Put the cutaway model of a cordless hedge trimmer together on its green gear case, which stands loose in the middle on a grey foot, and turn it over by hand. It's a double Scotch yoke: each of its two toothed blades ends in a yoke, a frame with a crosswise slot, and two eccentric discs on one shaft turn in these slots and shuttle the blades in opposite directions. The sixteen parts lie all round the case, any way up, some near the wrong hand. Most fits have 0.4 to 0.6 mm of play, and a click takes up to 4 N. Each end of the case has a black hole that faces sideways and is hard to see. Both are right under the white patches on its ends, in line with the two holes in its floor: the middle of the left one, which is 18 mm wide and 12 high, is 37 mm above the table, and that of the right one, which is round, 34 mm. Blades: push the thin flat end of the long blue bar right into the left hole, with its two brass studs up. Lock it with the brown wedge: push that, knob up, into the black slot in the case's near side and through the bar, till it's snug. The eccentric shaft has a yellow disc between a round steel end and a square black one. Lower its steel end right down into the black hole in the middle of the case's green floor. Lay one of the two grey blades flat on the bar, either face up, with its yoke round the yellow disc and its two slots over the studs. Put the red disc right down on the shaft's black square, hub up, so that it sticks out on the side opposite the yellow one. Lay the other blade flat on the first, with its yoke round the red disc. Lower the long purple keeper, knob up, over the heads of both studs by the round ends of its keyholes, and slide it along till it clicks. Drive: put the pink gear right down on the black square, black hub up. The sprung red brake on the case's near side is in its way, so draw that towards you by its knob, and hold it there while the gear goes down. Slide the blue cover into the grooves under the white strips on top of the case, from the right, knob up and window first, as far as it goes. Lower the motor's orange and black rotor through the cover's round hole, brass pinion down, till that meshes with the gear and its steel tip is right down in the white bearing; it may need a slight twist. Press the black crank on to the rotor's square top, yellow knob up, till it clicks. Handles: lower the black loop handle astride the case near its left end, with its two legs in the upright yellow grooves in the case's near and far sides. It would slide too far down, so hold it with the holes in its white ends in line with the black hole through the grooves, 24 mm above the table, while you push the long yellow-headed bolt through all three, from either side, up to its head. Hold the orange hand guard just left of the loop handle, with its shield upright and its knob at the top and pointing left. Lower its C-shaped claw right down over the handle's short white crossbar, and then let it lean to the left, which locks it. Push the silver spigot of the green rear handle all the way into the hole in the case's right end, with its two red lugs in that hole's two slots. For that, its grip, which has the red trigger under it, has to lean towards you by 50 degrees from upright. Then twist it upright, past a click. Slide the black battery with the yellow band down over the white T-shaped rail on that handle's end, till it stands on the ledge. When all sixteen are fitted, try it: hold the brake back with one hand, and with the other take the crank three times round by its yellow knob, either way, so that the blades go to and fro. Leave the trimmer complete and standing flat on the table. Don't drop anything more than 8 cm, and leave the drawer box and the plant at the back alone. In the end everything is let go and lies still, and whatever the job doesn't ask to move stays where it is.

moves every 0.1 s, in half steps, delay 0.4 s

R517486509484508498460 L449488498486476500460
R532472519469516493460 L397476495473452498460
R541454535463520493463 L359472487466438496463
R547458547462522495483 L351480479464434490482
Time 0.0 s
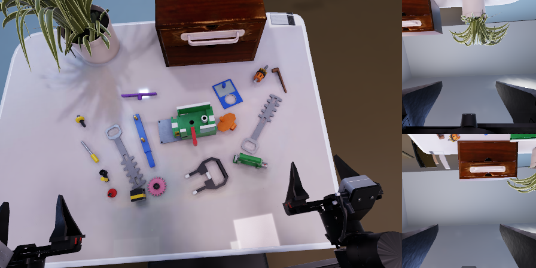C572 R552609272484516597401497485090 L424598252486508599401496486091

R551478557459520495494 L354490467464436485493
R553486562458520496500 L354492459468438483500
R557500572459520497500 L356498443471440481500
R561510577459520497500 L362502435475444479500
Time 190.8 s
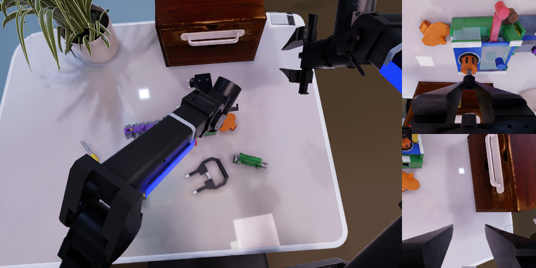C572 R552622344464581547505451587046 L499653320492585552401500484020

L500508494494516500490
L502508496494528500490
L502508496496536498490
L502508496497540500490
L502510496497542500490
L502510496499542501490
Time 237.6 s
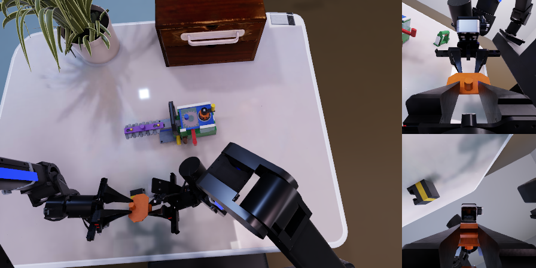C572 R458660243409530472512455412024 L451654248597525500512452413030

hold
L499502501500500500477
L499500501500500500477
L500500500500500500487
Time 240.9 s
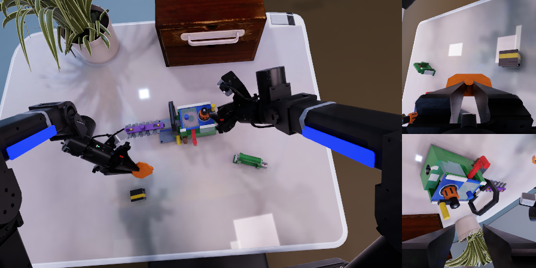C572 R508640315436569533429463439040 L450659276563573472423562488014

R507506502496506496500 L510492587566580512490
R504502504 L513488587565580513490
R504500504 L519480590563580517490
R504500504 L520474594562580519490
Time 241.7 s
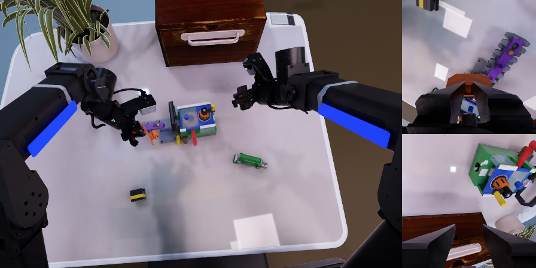C572 R522642326452578541415471457040 L455653305532595495459519589014

L539512515506504500490
L511508514
L500502514
L500502514
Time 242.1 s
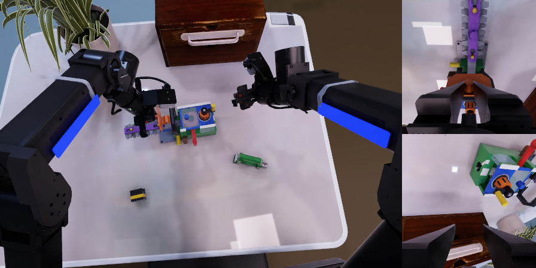C572 R522642326453578541414471458040 L466652312526596503482502598014

L501502513
L501502513
L501502510
L501502507
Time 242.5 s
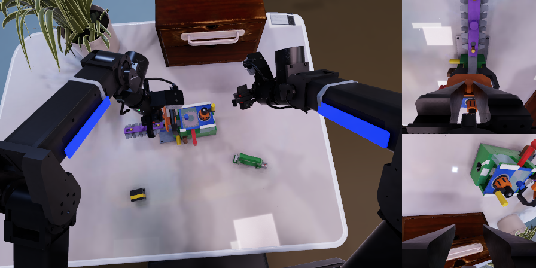C572 R522642326453578541414471458040 L468653313526597503482502598014

hold
hold
hold
hold
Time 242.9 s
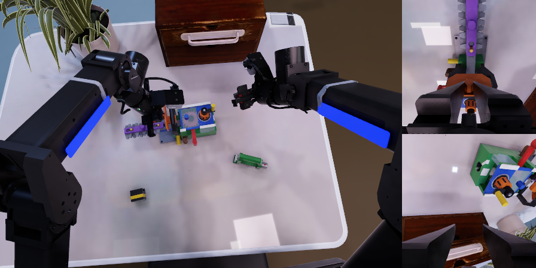C572 R522642326453578541414471458040 L468653314526596504482501598014

L500502500494500497490
L499506501487502495490
L499508496487502495490
L502510487489502497490
L505504490494502497490
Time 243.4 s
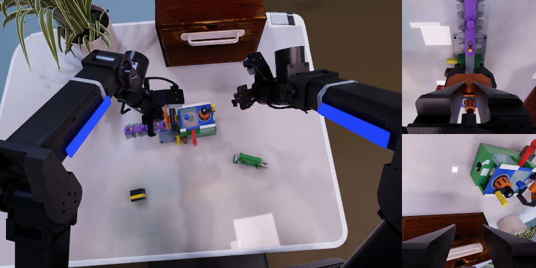C572 R522642326453578541414471458040 L468653315526596505482500598014

L507504493
L506504495
L506504497
L506504500
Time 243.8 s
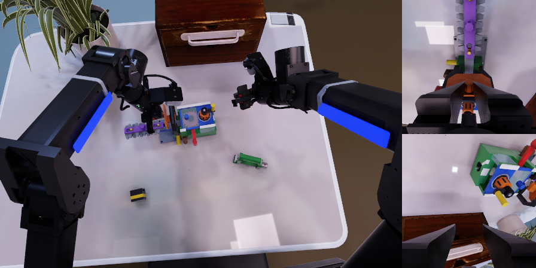C572 R522642326453578541414471458040 L467655315527596500481505598014

L506502500
L503500503
L503500503
L501502501
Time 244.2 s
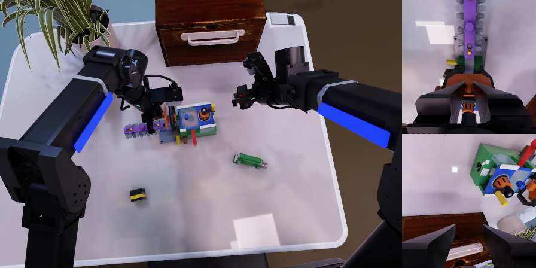C572 R522642326453578541414471458040 L467656315527596499481506598014

L501502501
L501502501504502499490
L503504500506502500490
L503502500508502500490
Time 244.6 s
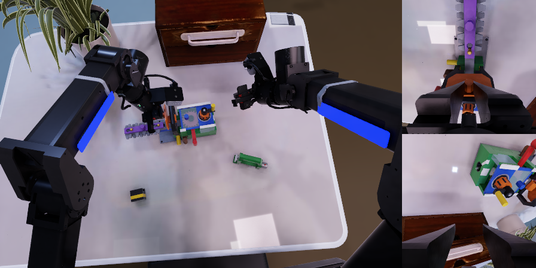C572 R522642326453578541414471458040 L468656315528596498481507598014

L503498500508500500490
L503498500508500500490
L503500500507502502490
L503502500507502502490
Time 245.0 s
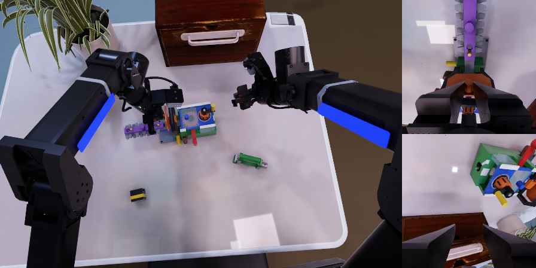C572 R522642326453578541414471458040 L467658315528596500481505598014

L503504497
L500506494501500501490
L497510491498500504490
L497510491
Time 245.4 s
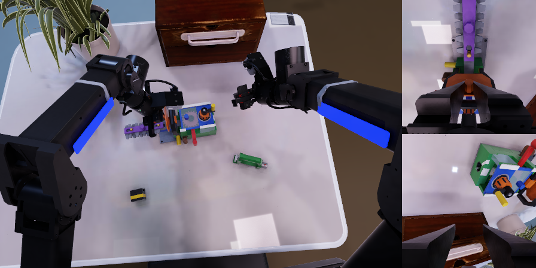C572 R522642326453578541414471458040 L467659315527596504482501598014

L496508493
L496508493
L495508491
L496508493
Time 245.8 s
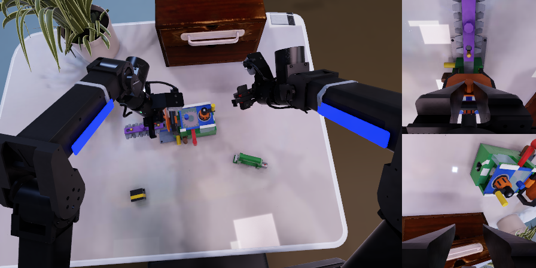C572 R522642326453578541414471458040 L468659315528596505482500598014

L496508493
L497508494
L497506494
L496506496
L496504498500500492490
L497500503505502479490
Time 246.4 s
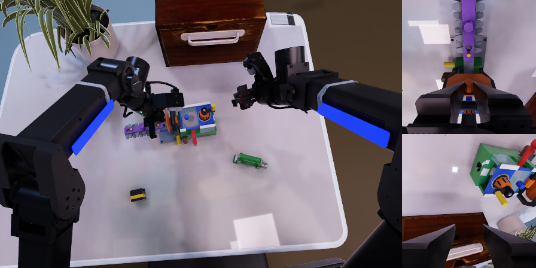C572 R522642326453578541414471458040 L468659315528596505482500598014

L494504503505502470490
L493506501505502468490
L494508503508502465490
L493508501510502464490
L493508501508502462490
L494508503508504462490
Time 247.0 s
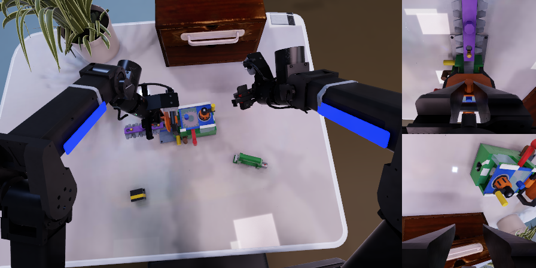C572 R522642326453578541414471458040 L467660314542591507481501598014

L497510503510504461490
L497512503510502458490
L497506503508502473490
L497504503506502475490
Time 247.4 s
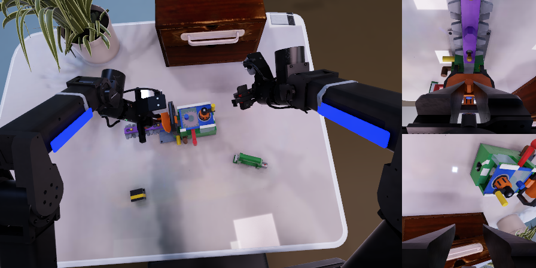C572 R522642326453578541414471458040 L465662314561578511481501598014

L500506503507502472490
L499506501506502475490
L497506503506502475490
L499508501508502471490
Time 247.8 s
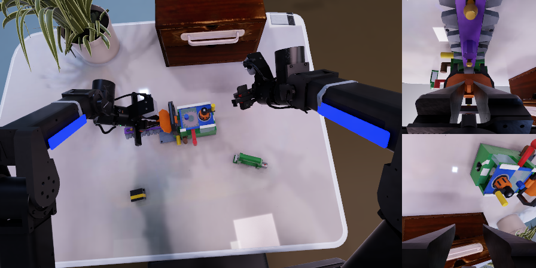C572 R522642326453578541414471458040 L465664314575565513481501598014

L499506501506500475490
L499500501505500487490
hold
hold
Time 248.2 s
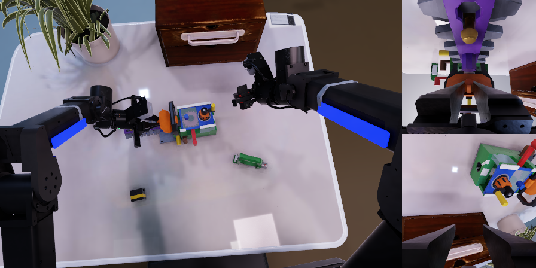C572 R522642326453578541414471458040 L465666314586548515483501598014

hold
R500500500500500500508 L500498503500500500517
R500500500500498500508 L499500501500500500517
R495530469496482481505 L482488498501500499514
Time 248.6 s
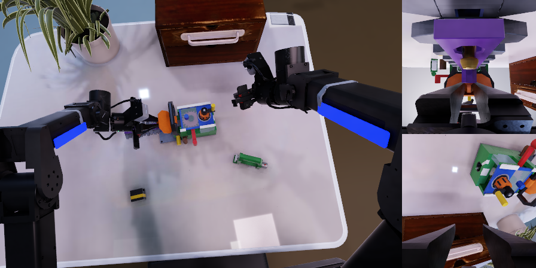C572 R522642326453578541414471458040 L464667314588544516482501598014

R491558435494464464500 L466474496
R492578404490446449500 L426466503504494504500
R499580394489440444500 L399456513508490512500
R510570394489436447500 L372460524512480527500
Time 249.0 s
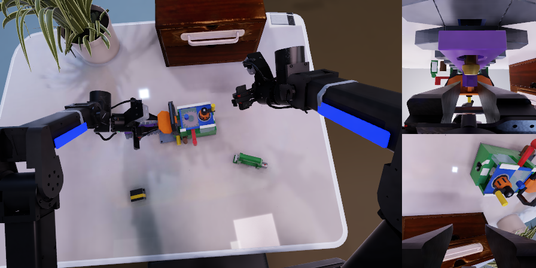C572 R522642326454579540414473456048 L464668313588545515482502598029

R517562396487432449500 L358470530512472539500
R524550397484430451500 L349474529513468543500
R526544399483428453500 L349474527513466543500
R525552416484440463500 L347468518511462541500
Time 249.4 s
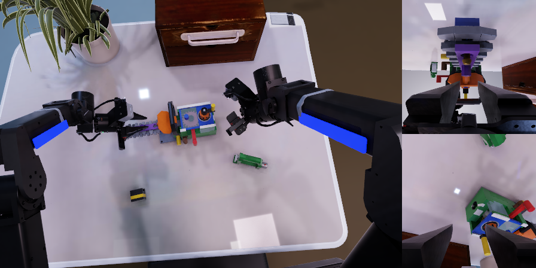C572 R520656307471593522430495429048 L446664314582552522475499597030

R525562433487452471500 L347464512510462540500
R518542461491472484500 L347456504509460538500
R506516483495486494500 L349454497509460538500
R502500496 L350448487509460536500
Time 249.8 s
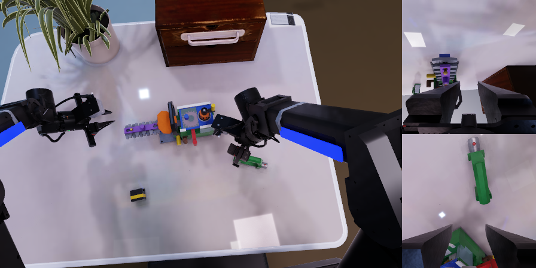C572 R524666289492600506464503407048 L418661317558571541457484589030

R502500496 L352444483509460536500
R502502493 L361440475507460534500
R502502493 L369440472508462531500
R502502493 L423456485507478519500
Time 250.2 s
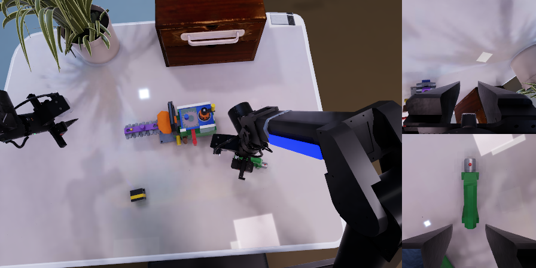C572 R527671285499600502476501403048 L390655316526580554442468575030

R500502494 L468474498507492507500
R502502496 L501486507
L504486510
L502482511
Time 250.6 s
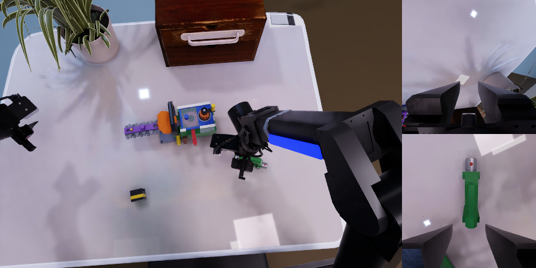C572 R527671285499600502476501403048 L367647310498581558434455561030

L504484510
L504486510
L501490507
L500496503
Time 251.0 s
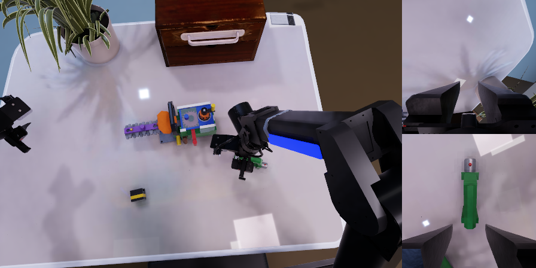C572 R527671284499600501476500403048 L366647309497581558434455560030

hold
hold
hold
R499516499
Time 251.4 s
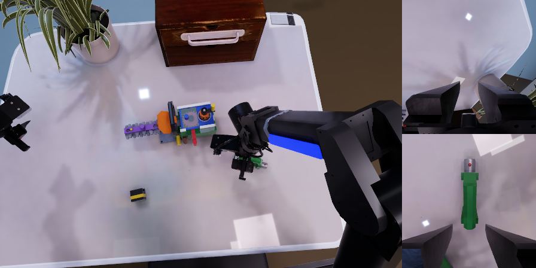C572 R527671284499600501476500403048 L367646310498580560435454560030

R499532499
R500526500
R498524504
R497524508
R497526506
R497516506
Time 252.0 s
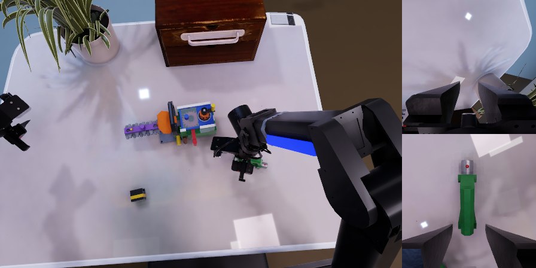C572 R527674283499600499476499403048 L367646311498580560435454560030

R497512506
R497512506
R497514506
R498516504
